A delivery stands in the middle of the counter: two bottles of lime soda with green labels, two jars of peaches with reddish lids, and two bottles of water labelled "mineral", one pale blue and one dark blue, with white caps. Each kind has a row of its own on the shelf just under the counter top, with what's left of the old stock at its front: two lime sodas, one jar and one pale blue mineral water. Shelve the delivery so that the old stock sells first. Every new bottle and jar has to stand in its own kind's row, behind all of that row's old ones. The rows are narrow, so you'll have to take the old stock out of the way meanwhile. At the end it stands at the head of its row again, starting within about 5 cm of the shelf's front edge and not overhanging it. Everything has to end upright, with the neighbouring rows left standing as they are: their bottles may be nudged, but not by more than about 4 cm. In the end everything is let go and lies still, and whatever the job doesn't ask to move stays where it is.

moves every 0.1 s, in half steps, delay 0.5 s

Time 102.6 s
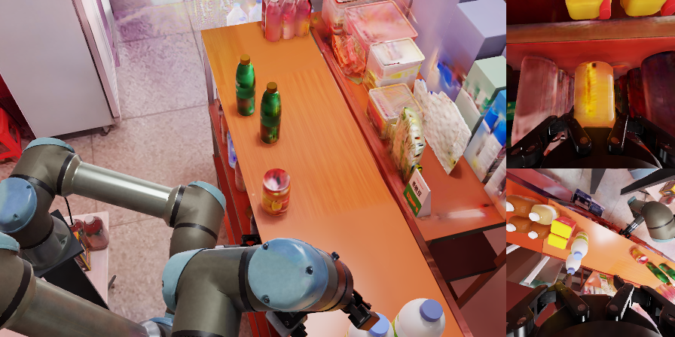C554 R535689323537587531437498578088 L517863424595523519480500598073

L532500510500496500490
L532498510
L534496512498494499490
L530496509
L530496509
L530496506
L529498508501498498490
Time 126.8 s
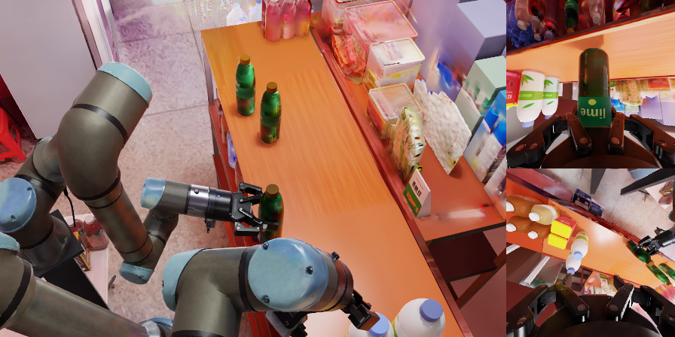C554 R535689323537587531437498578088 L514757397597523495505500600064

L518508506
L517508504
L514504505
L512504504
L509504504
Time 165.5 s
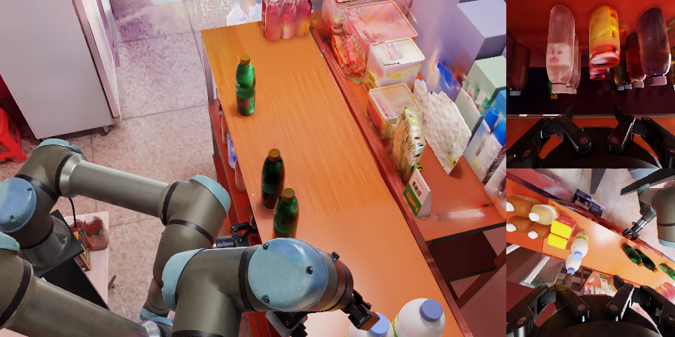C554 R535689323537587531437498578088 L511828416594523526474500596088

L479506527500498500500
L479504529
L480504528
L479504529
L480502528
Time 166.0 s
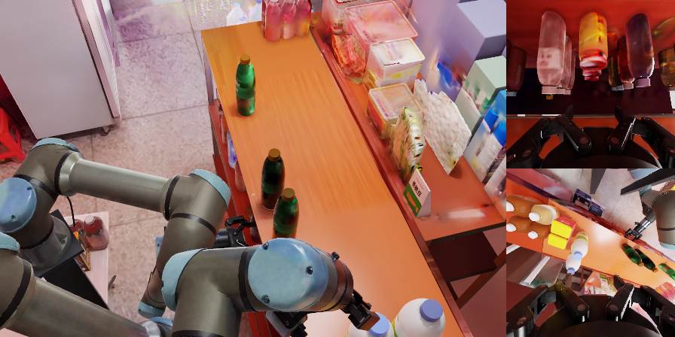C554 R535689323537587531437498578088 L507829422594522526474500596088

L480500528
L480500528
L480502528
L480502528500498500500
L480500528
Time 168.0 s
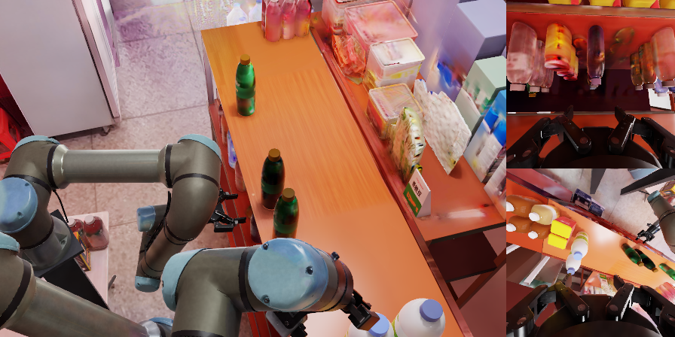C554 R535689323537587531437498578088 L490826447593523528472500596088

L466416596500492500500
L471418600500488500500
L482420605500480500500
L490422608500476500500
L502424612500468500500
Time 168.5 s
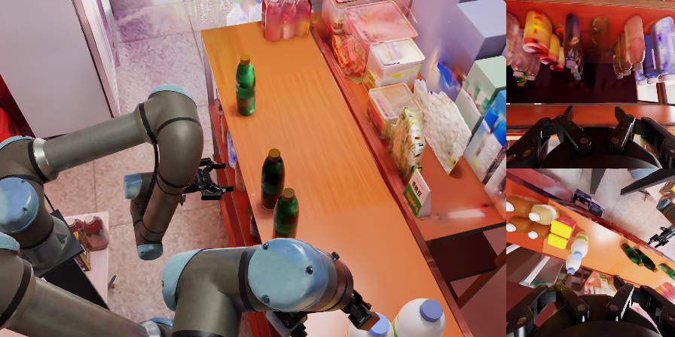C554 R535689323537587531437498578088 L480809467593523528471500596088

L505426614500464500500
L508436599500466500500
L506446585500472500500
L504470547500484500500
L502486521500494500500
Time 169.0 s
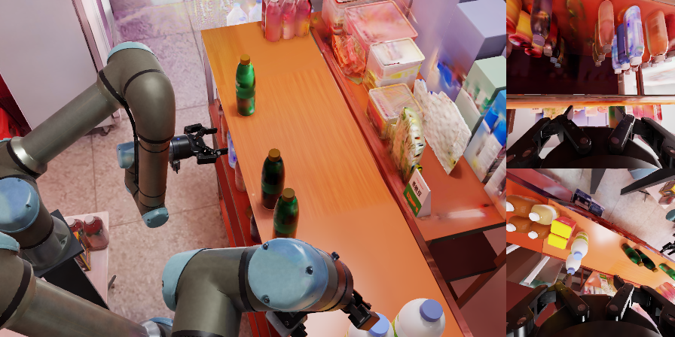C554 R535689323537587531437498578088 L475791490589523541458500591088

hold
hold
hold
hold
L518484516
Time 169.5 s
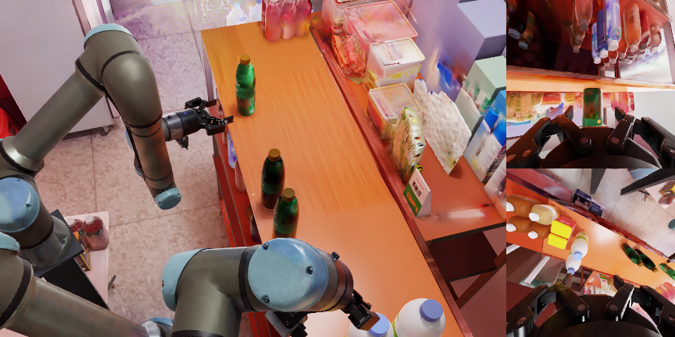C554 R535689323537587531437498578088 L476780509578523558440500580088

L536468528
L554454541
L557454541
L560454543
L560452543
L551458539
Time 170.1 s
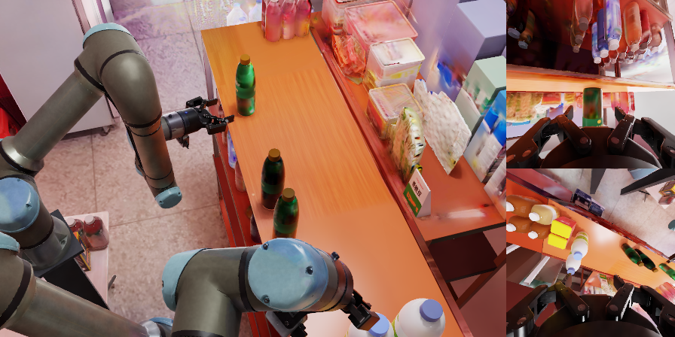C554 R535689323537587531437498578088 L478778510578523558441500580088

L544462534
L526480519
L511490508
hold
hold
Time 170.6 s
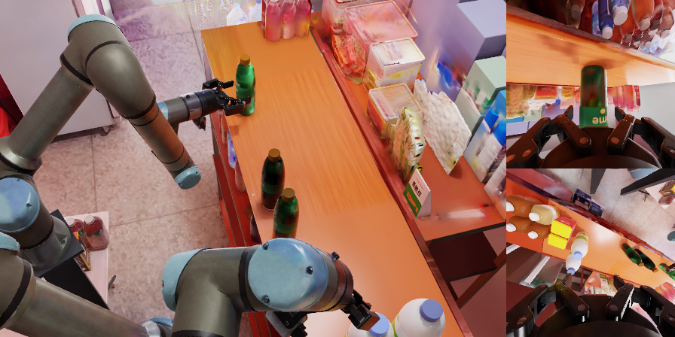C554 R535689323537587531437498578088 L491768520578523558441500580088

L500500500500500500460
L500500500500500500460
L500500500500500500460
L500500500500500500460
L497470498500500500460
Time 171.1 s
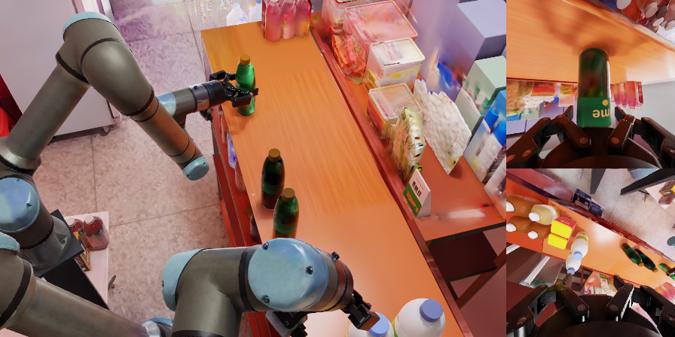C554 R535689323537587531437498578088 L496764523578523558441500580088

L493440495500500500460
L473420479501502498460
L454426465501504498490
L434432448501508498490
L426432445500508500490
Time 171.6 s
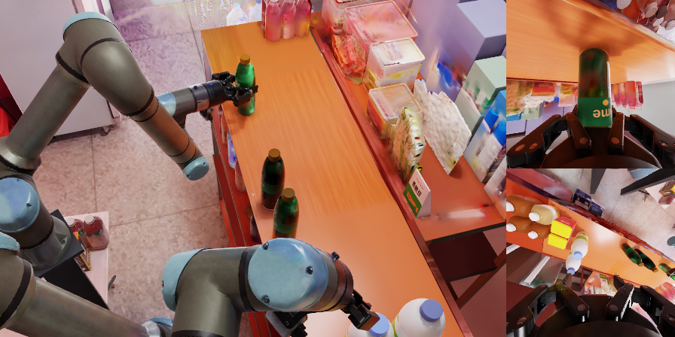C554 R535689323537587531437498578088 L496764523578523558441500580064

L422434440500510500490
L422434440500508500490
L421434442501508498490
L421434442501508498490
L433444450501508498490
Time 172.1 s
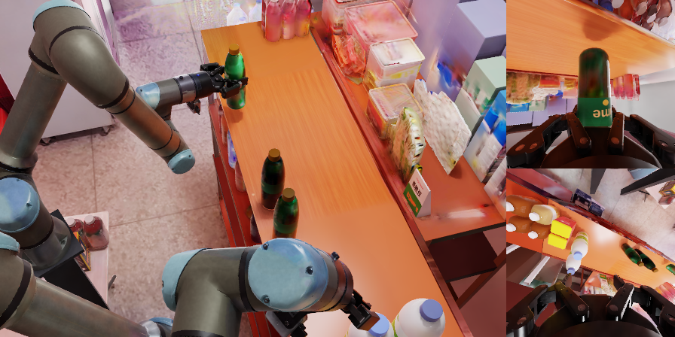C554 R535689323537587531437498578088 L487749516580523555443500582064

L447452457500506500490
L472474478
L487486491
hold
hold
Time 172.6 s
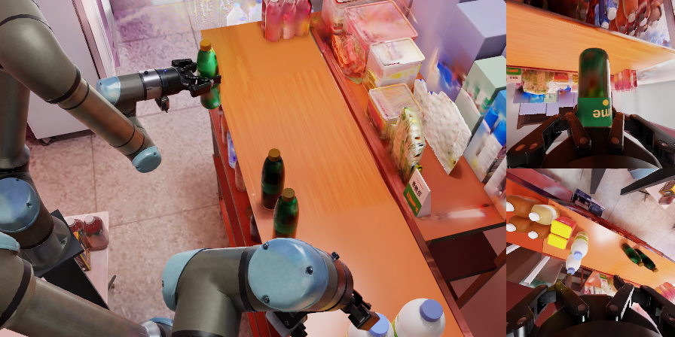C554 R535689323537587531437498578088 L469735502584523550449500586064

L506506495500502500490
L518526478500508500490
L534554456500516500490
L547584428500522500490
L551606404500528500490
L549624380500534500490
L539632363500538500490
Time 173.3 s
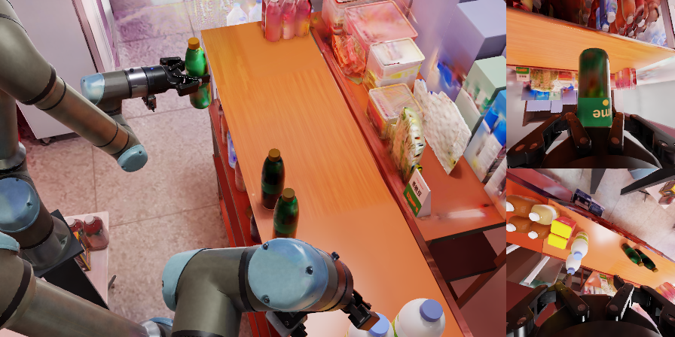C554 R535689323537587531437498578088 L464731498585523548451500587064

L523636347500540500490
L503632340500540500490
L484622339500540500490
L468608345500540500490
L456594355500536500490
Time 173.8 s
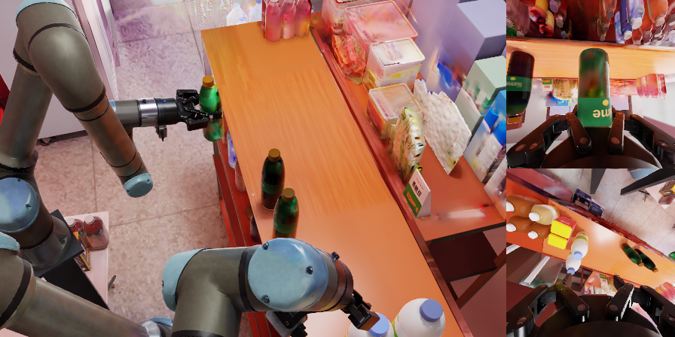C554 R535689323537587531437498578088 L474752478593523530470500595064

L447576374500532500490
L449558395499526502490
L457540423500522500490
L472524450500514500490
L486512478500506500490
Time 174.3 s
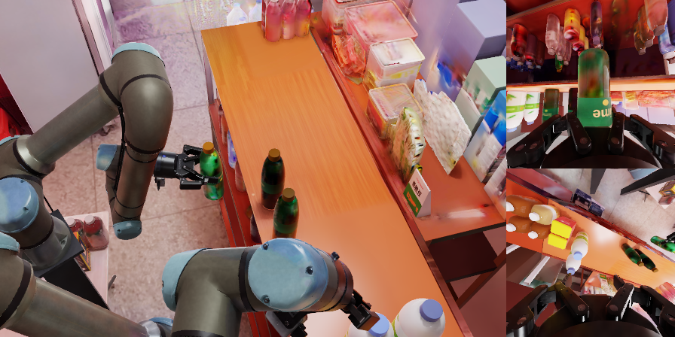C554 R535689323537587531437498578088 L472780443597522499501500600064

L497504493
hold
hold
hold
L510510497
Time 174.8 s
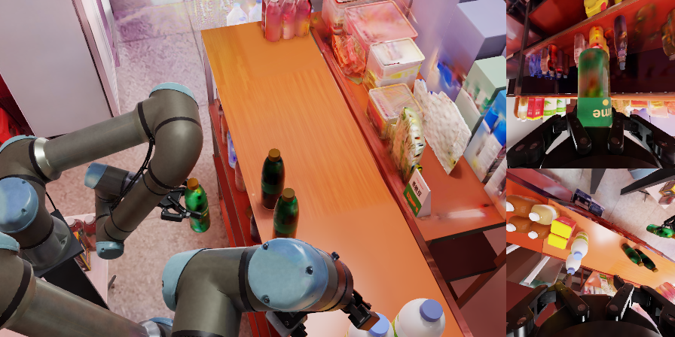C554 R535689323537587531437498578088 L463790424596522483518500598064

L535538486
L573578466
L607614443500500503490
L628640417
L634656387
L628664361
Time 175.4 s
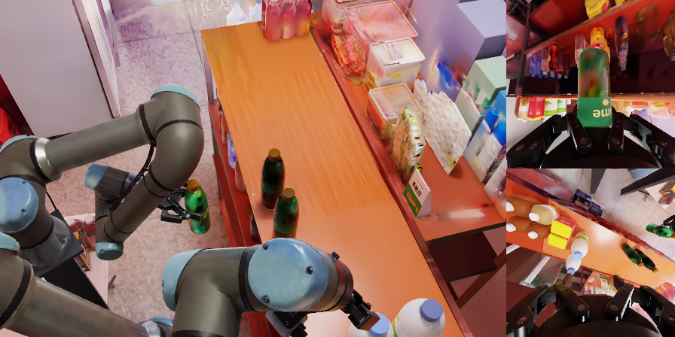C554 R535689323537587531437498578088 L464792423596523482518500598064

L612662342
L591650331
L565632333
L542610351
L523584384500500497490
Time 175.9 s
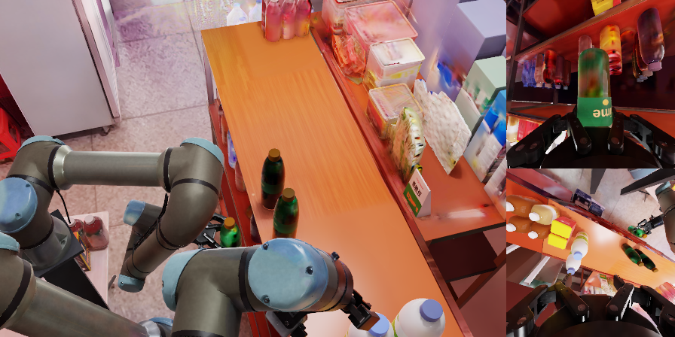C554 R535689323537587531437498578088 L489820406596524483518500598064

L511552427
L503522468
L500506493
hold
hold
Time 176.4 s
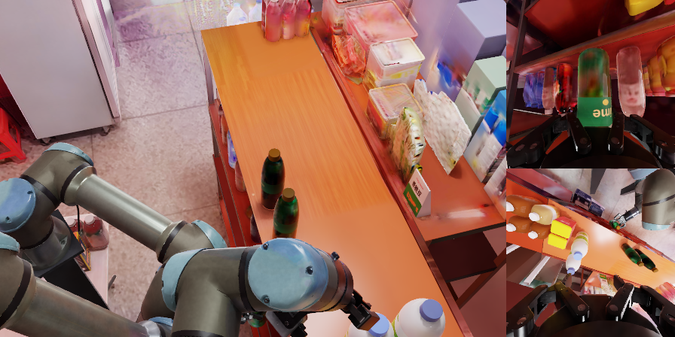C554 R535689323537587531437498578088 L506851370596524482518500598064

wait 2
L510500503500498500490
L524500505500494500490
L534498507500492500490
L535496506500492500490
L534496507500492500490
L534496507500492500490
L524496505
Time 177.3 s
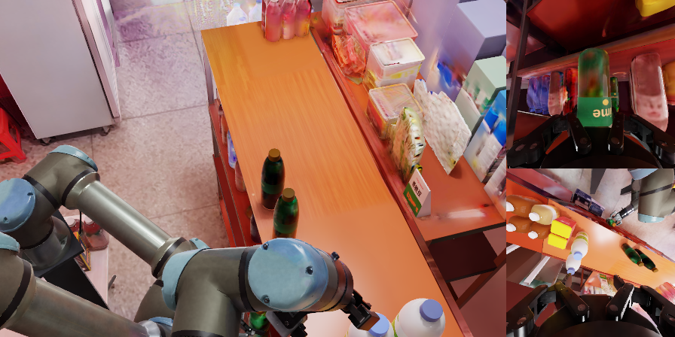C554 R535689323537587531437498578088 L508856364596523483517500598064

L524496505498494499490
L527496504498494499490
L534496507500492500490
L534496507501492498490
L534496507501492498490
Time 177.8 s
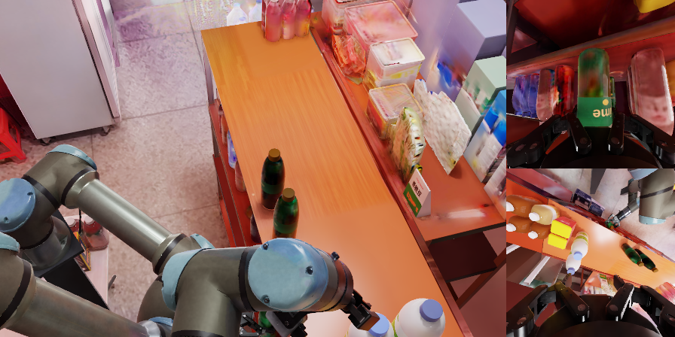C554 R535689323537587531437498578088 L515856365597523489511500599064

L534496507498492499490
L533500509500492500490
L530496506498492499490
L530496506500492500490
L530496506500492500490
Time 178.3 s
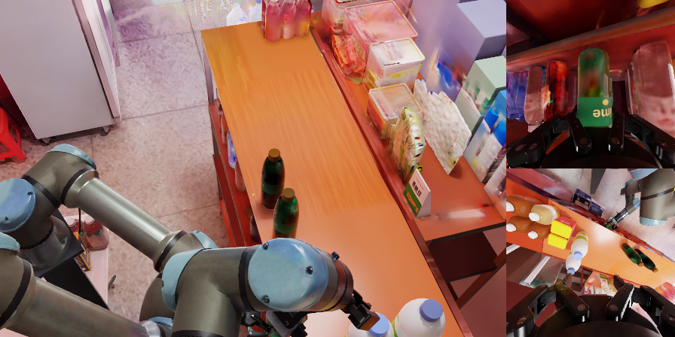C554 R535689323537587531437498578088 L521856367597523494506500600064

L535494506500492500490
L535494506500492500490
L534496507500492500490
L536496508498492499490
L536496508500492497490
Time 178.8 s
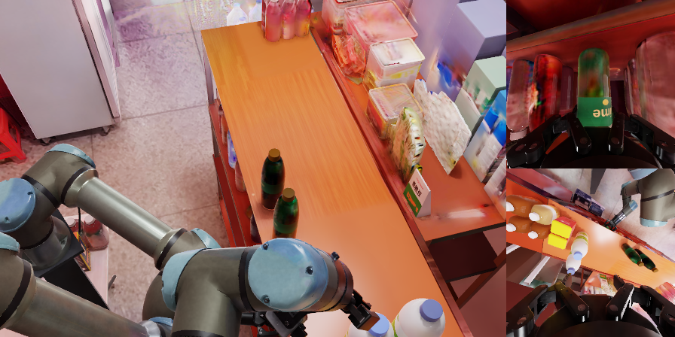C554 R535689323537587531437498578088 L528856369597523500500500600064

L529498508500492500490
L527500507500492500490
L527500510500494500490
L534494507500494500490
L532500510502492501490
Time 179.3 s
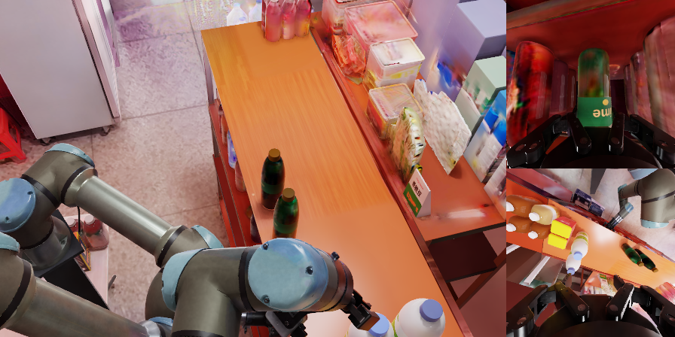C554 R535689323537587531437498578088 L535856370597523506494500600064

L532500510500492500490
L535494510500492497490
L531500512500494500490
L526500509500494500490
L525502510500494500490
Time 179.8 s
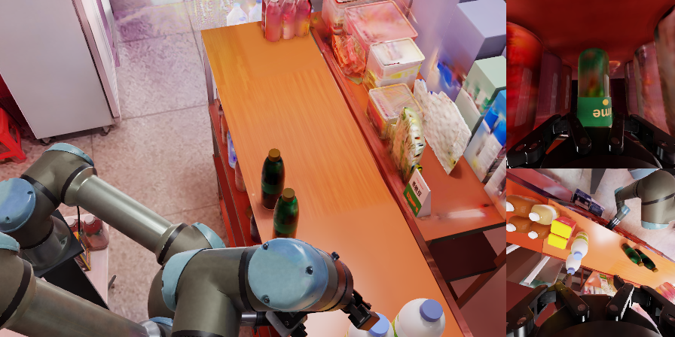C554 R535689323537587531437498578088 L542856372597523511489500599064

L525502510500494500490
L526502511
L525500510500494500490
L521502508
L519502508
